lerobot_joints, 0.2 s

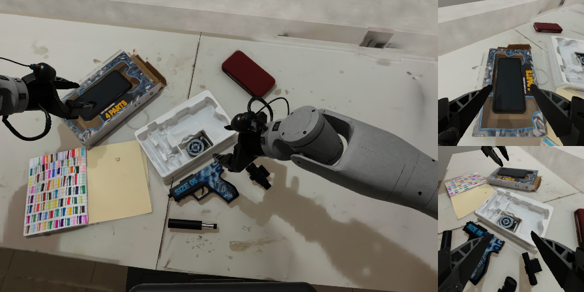R joints -34 -36 7 -111 58 35 8, 395 -8 90, 27 62 -74, 90 -44 -4, 82. L joints 45 -30 -35 -62 -39 19 -51, 530 347 81, 44 -49 -75, -72 -70 4, 82. Camera 107 0 806, 36 0 -93, 0 -100 0
{"right_j1.pos": -34.4, "right_j2.pos": -36.4, "right_j3.pos": 6.6, "right_j4.pos": -110.8, "right_j5.pos": 58.3, "right_j6.pos": 35.3, "right_j7.pos": 8.1, "right_grip.pos": 99, "left_j1.pos": 45.4, "left_j2.pos": -30.0, "left_j3.pos": -34.9, "left_j4.pos": -61.7, "left_j5.pos": -39.2, "left_j6.pos": 19.1, "left_j7.pos": -51.2, "left_grip.pos": 100}

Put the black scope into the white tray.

{"right_j1.pos": -40.2, "right_j2.pos": -31.4, "right_j3.pos": 8.7, "right_j4.pos": -117.2, "right_j5.pos": 65.2, "right_j6.pos": 37.6, "right_j7.pos": -4.9, "right_grip.pos": 100, "left_j1.pos": 45.4, "left_j2.pos": -30.0, "left_j3.pos": -34.9, "left_j4.pos": -61.7, "left_j5.pos": -39.2, "left_j6.pos": 19.1, "left_j7.pos": -51.2, "left_grip.pos": 100}
